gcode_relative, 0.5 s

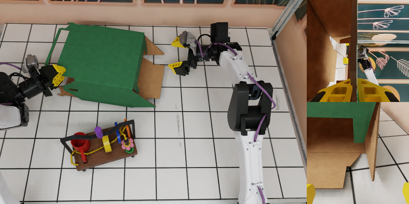R 584 -132 62, 18 92 -34, 98 -18 5, 92. L 473 244 124, 58 -81 0, 1 0 100, 3. Camera 1 -4 859, 44 -5 -90, -3 -100 5

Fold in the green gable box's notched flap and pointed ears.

T1 G91 G1 X4.2 Y33.3 Z-5.4 A-0.3 B0.5 C-0.6 S92.4
T2 G91 G1 X0.0 Y0.0 Z0.0 A0.0 B0.0 C0.0 S0.0
